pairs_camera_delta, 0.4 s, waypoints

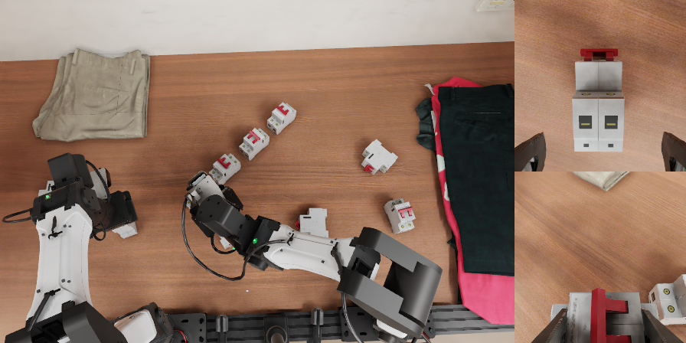R -128 54 838, -57 -39 73, 73 -64 23, 43. L -316 103 825, -5 20 98, 93 -36 12, 71. Camera 904, -1 -36 -93

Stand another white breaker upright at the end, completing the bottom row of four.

R: position x=-19 y=-5 z=+20 rotation rx=+0.7 ry=-2.1 rz=-0.3 grip=-11 | L: position x=-5 y=+4 z=+27 rotation rx=+1.1 ry=+0.0 rz=+0.6 grip=-1
